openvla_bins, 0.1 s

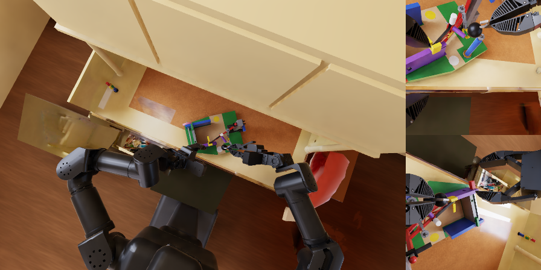R 134 63 900, -65 -12 75, 12 -99 -6, 5. L -7 98 939, 52 4 86, -33 93 15, 70. Camera 1126, 0 -12 -99

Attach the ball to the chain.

132 126 129 130 130 128 0 129 127 128 131 128 130 190
